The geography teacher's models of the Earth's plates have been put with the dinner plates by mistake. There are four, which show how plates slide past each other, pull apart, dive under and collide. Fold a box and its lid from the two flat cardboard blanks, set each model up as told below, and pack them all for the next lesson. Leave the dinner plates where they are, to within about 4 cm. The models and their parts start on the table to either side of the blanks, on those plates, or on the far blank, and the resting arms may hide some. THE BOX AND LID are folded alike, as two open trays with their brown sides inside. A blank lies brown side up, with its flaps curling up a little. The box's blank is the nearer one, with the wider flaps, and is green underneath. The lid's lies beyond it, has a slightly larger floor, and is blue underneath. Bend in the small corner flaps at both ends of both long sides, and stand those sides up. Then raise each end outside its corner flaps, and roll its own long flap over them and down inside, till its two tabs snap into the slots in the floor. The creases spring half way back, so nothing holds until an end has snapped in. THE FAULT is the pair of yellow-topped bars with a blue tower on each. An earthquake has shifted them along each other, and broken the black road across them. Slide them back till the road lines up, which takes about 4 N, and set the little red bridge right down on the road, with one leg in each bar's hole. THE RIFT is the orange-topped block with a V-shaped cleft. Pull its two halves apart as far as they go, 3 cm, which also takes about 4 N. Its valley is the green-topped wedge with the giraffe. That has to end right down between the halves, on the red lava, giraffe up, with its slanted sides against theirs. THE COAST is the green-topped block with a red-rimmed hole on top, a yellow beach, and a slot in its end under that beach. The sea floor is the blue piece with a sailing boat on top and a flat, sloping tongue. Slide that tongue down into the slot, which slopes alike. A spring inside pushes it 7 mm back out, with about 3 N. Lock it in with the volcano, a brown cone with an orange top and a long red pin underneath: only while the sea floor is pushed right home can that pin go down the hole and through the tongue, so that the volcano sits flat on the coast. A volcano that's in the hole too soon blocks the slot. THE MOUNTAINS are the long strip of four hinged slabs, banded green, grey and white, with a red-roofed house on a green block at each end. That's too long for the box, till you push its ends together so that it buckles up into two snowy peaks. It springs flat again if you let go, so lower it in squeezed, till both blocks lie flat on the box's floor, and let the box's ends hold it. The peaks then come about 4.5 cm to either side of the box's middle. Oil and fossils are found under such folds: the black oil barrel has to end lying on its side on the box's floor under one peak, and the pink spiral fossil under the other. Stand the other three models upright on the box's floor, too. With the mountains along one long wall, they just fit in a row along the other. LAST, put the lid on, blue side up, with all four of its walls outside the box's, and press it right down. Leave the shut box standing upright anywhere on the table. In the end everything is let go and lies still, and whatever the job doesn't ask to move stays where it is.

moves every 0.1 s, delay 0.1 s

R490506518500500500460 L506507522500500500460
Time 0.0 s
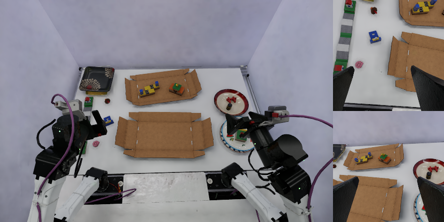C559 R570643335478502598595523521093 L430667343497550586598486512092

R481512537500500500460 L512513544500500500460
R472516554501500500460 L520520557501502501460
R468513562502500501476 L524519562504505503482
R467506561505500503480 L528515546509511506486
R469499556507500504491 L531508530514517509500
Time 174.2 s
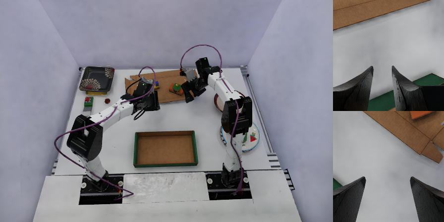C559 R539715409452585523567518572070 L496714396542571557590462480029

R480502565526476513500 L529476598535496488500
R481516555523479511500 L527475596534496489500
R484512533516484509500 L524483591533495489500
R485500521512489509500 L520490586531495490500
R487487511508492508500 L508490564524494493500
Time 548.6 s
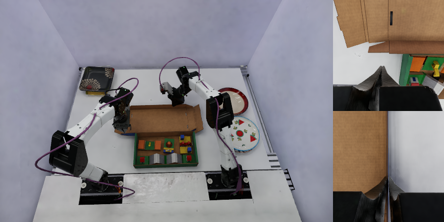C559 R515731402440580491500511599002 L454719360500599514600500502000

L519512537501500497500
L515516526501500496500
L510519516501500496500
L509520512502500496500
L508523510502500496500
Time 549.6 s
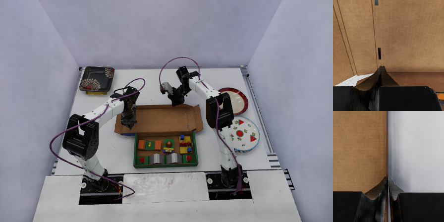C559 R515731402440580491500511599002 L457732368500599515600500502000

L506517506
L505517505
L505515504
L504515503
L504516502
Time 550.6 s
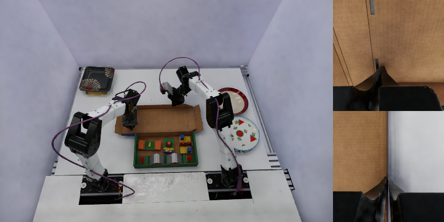C559 R515731402440580491500511599002 L458737369501599516600499502000

L503509501
L503509501
L503509501
L503509501
L503509501
L503509500
L503509500
L503508500
L503507500
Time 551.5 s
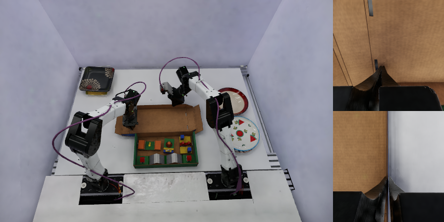C559 R515731402440580491500511599002 L458737369501599516600498502000

L502506500
L502506500
L502506500
L502506500
L502506500
L502505500
L502503500
hold
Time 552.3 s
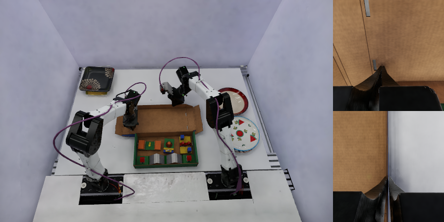C559 R515731403440580491500511599002 L459739369503599515600497502000

hold
L500488500
L499475500
L499463500
L500452502
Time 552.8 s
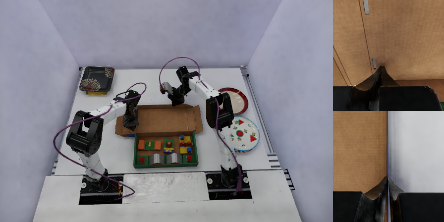C559 R515731403440580491500511599002 L459738368502599513600498502000

L499447499
L496445492503500500500
L489455477504500500500
L484464467504500500500
L480474463504499501500
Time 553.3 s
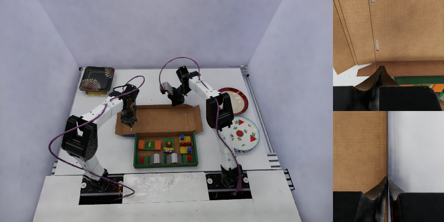C559 R515731403440580491500511599002 L458724366504598517600496501000

L483484469
L485489475502499502500
L487492480502499502500
L486491479503499502500
L488488483504499502500
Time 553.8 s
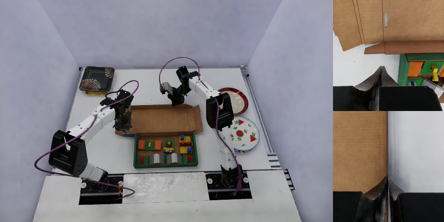C559 R515731403440580491500511599002 L453722355504598517600496501000

L489488487504499502500
L489491488503499502500
L489493488502499503500
L489493488502499503500
L489492489502499503500
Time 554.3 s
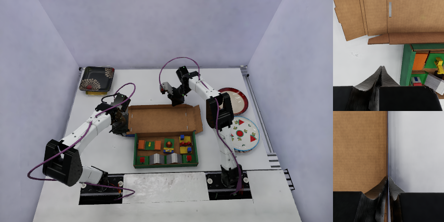C559 R515731403440580491500511599002 L452720352505598520600495501000

L489492490502499503500
L491493492502499503500
L492494494
L493494496
L493494496
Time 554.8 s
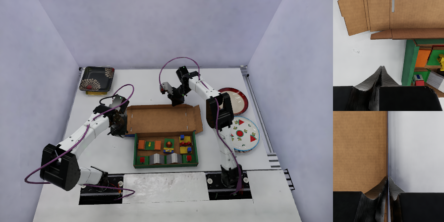C559 R515731403440580491500511599002 L451719350504598521600495502000

L493494496
L493494496
L493494496
L493494496
L494495497
L496497498
L498500499
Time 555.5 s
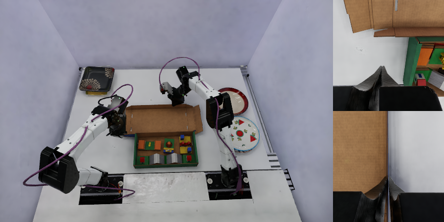C559 R515731403440580491500511599002 L449718349503597523600497502000

hold
hold
hold
R500501500 L500516500
R500502500 L500531500499498500500
R500502500 L500530501
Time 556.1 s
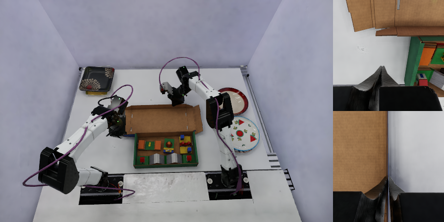C559 R515731403440580491500511599002 L448721347501598520600499502000

L503530509
L506531516504499498500
L506526526504499498500
R500502500 L505519533504499498500
L507507543505499497500
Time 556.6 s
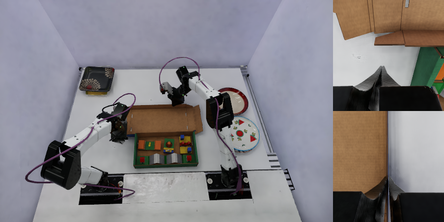C559 R515731403440580491500511599002 L448733348499599517600500503000

L509499549506500497500
L515493551507501497500
L519493548506502497500
L512483539505501497500
L504473534504501497500
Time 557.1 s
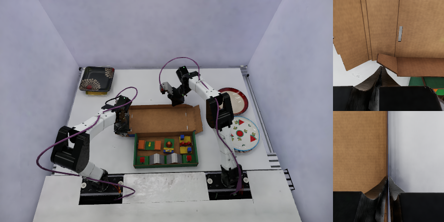C559 R515731403440580491500511599002 L450733360500598519600500504000

L498467536504501497500
L495468537503501498500
L496481541501502499500
L499492542500502499500
L500499541500503499500
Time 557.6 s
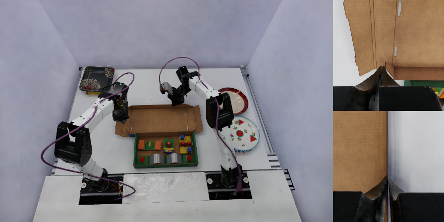C559 R515731403440580491500511599002 L448722374500597525600499505000

L501499543502502498500
L501497547503502498500
L502496547504502498500
L502496550504502498500
L501498549504502498500
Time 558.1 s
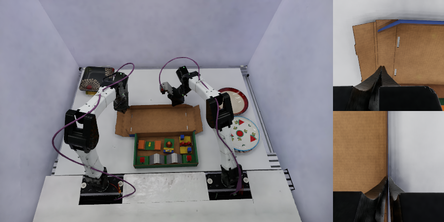C559 R515731403440580491500511599002 L447722391499596528600500505000

L501498547503502498500
L501501547503502498500
L500503547503502498500
L501504536502502497500
L502516524500502497500
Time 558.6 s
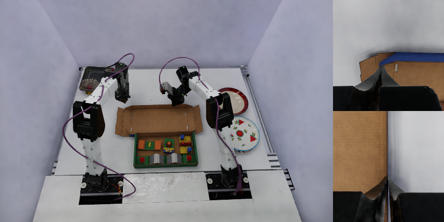C559 R515731403440580491500511599002 L446723408499595532600500504000

L503527513498502497500
L505527501496502497500
L507526494495502497500
L508518484495502497500
L510512478495501496500
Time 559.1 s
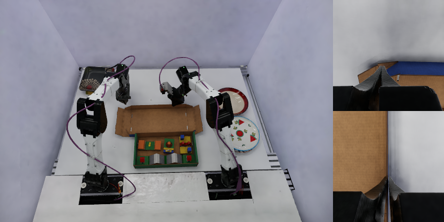C559 R515731403440580491500511599002 L445731406499597524600500504000

L514505478498501496500
L519495481502501496500
L518474492506500495500
L515462502508500495500
L509458508507500495500
